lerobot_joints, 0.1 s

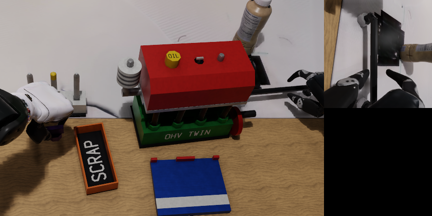R joints -38 -34 28 39 -33 -12 -14, 612 -256 63, 60 44 -67, 70 12 71, 26, tips -1 92 171, -1 139 178, -14 100 120, -32 100 119, -50 103 119. L joints -45 62 -49 -3 28 -6 -31, 455 282 81, 1 -3 -100, 83 -56 3, 22, tips -1 100 164, -4 141 174, 7 102 116, 26 106 115, 44 111 111. Camera 6 217 759, 60 -17 -78, -7 -98 16
{"right_j1.pos": -38.1, "right_j2.pos": -33.5, "right_j3.pos": 27.7, "right_j4.pos": 39.0, "right_j5.pos": -32.9, "right_j6.pos": -12.4, "right_j7.pos": -14.0, "right_grip.pos": 26, "right_thumb_x.pos": -0.5, "right_thumb_y.pos": 92.1, "right_thumb_z.pos": 171.3, "right_index_x.pos": -1.4, "right_index_y.pos": 138.9, "right_index_z.pos": 178.4, "right_middle_x.pos": -14.3, "right_middle_y.pos": 100.0, "right_middle_z.pos": 119.8, "right_ring_x.pos": -32.0, "right_ring_y.pos": 99.9, "right_ring_z.pos": 119.4, "right_little_x.pos": -50.4, "right_little_y.pos": 102.8, "right_little_z.pos": 118.7, "left_j1.pos": -45.4, "left_j2.pos": 61.8, "left_j3.pos": -49.5, "left_j4.pos": -3.3, "left_j5.pos": 27.7, "left_j6.pos": -6.1, "left_j7.pos": -30.6, "left_grip.pos": 23, "left_thumb_x.pos": -1.0, "left_thumb_y.pos": 100.3, "left_thumb_z.pos": 163.6, "left_index_x.pos": -4.3, "left_index_y.pos": 141.2, "left_index_z.pos": 173.5, "left_middle_x.pos": 7.3, "left_middle_y.pos": 102.2, "left_middle_z.pos": 116.1, "left_ring_x.pos": 26.3, "left_ring_y.pos": 106.3, "left_ring_z.pos": 114.7, "left_little_x.pos": 44.2, "left_little_y.pos": 110.6, "left_little_z.pos": 111.2}

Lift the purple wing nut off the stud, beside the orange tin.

{"right_j1.pos": -38.1, "right_j2.pos": -33.5, "right_j3.pos": 27.7, "right_j4.pos": 39.0, "right_j5.pos": -32.9, "right_j6.pos": -12.4, "right_j7.pos": -14.0, "right_grip.pos": 32, "right_thumb_x.pos": -0.5, "right_thumb_y.pos": 92.8, "right_thumb_z.pos": 171.0, "right_index_x.pos": -1.3, "right_index_y.pos": 138.0, "right_index_z.pos": 178.2, "right_middle_x.pos": -14.3, "right_middle_y.pos": 100.0, "right_middle_z.pos": 119.8, "right_ring_x.pos": -32.0, "right_ring_y.pos": 99.9, "right_ring_z.pos": 119.4, "right_little_x.pos": -50.4, "right_little_y.pos": 102.8, "right_little_z.pos": 118.7, "left_j1.pos": -43.2, "left_j2.pos": 60.5, "left_j3.pos": -50.9, "left_j4.pos": 3.0, "left_j5.pos": 30.7, "left_j6.pos": -9.5, "left_j7.pos": -26.0, "left_grip.pos": 0, "left_thumb_x.pos": -1.0, "left_thumb_y.pos": 100.2, "left_thumb_z.pos": 163.7, "left_index_x.pos": -4.3, "left_index_y.pos": 141.2, "left_index_z.pos": 173.5, "left_middle_x.pos": 7.3, "left_middle_y.pos": 102.2, "left_middle_z.pos": 116.1, "left_ring_x.pos": 26.3, "left_ring_y.pos": 106.3, "left_ring_z.pos": 114.7, "left_little_x.pos": 44.2, "left_little_y.pos": 110.6, "left_little_z.pos": 111.2}
